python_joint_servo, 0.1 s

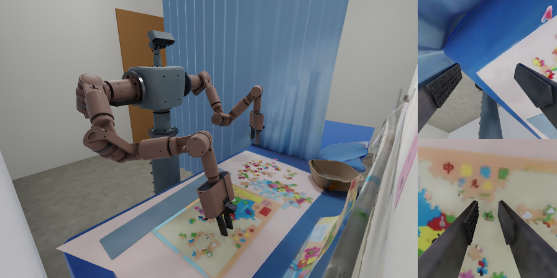R joints -33 70 48 -62 39 86 23, 625 -326 24, 29 0 -96, -1 -100 0, 29. L joints -128 -108 85 -103 26 137 -28, 429 413 88, 2 0 -100, 66 -75 1, 82. Camera 882 -820 557, -52 78 -34, 83 56 0
right.servo_j([-0.570, 1.220, 0.844, -1.079, 0.677, 1.504, 0.408])
right.gripper.move(0.029)
left.servo_j([-2.228, -1.877, 1.478, -1.806, 0.452, 2.396, -0.492])
left.gripper.move(0.082)

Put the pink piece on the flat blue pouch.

right.servo_j([-0.557, 1.216, 0.847, -1.095, 0.682, 1.530, 0.411])
right.gripper.move(0.050)
